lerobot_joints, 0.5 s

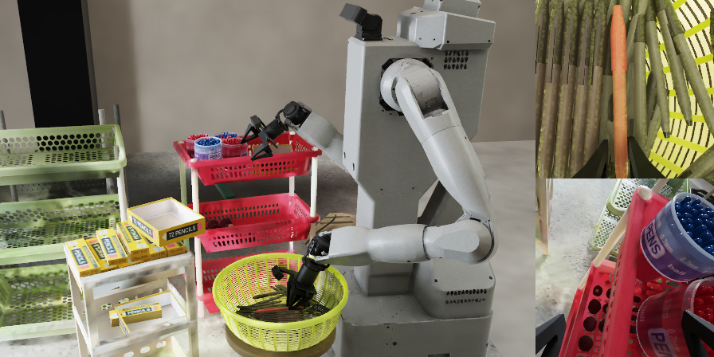R joints 14 7 -7 141 70 -46 68, 448 -241 674, 79 1 -61, 32 -85 41, 89. L joints -19 39 -26 -110 66 34 -45, 358 237 320, 44 2 -90, 6 -100 1, 16. Camera 588 1736 1286, -10 -93 -34, -99 11 0
{"right_j1.pos": 13.8, "right_j2.pos": 7.4, "right_j3.pos": -7.0, "right_j4.pos": 141.4, "right_j5.pos": 70.3, "right_j6.pos": -45.8, "right_j7.pos": 68.3, "right_grip.pos": 99, "left_j1.pos": -19.4, "left_j2.pos": 39.1, "left_j3.pos": -26.3, "left_j4.pos": -110.5, "left_j5.pos": 65.6, "left_j6.pos": 34.3, "left_j7.pos": -45.4, "left_grip.pos": 18}

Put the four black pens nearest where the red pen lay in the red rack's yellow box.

{"right_j1.pos": 13.8, "right_j2.pos": 7.4, "right_j3.pos": -7.0, "right_j4.pos": 141.4, "right_j5.pos": 70.3, "right_j6.pos": -45.8, "right_j7.pos": 68.3, "right_grip.pos": 99, "left_j1.pos": -19.5, "left_j2.pos": 39.1, "left_j3.pos": -26.3, "left_j4.pos": -110.5, "left_j5.pos": 65.4, "left_j6.pos": 34.3, "left_j7.pos": -45.4, "left_grip.pos": 0}
